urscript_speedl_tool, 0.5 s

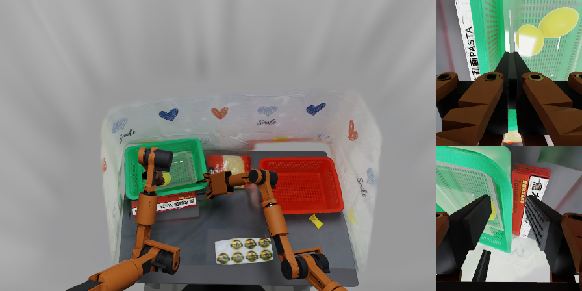R -58 1212 490, -61 77 18, 15 34 -93, 38. L -212 1173 503, 2 99 16, -18 -16 97, 0. Camera 1330, 1 87 50, 100 -2 0

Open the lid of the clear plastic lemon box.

speedl(in_tool([0.008, 0.002, 0.044, -0.01, 0.01, -0.01]), a=5) # right
rq_move(126) # right
speedl(in_tool([-0.042, -0.002, 0.042, 0.09, 0.00, 0.00]), a=5) # left
rq_move(255) # left
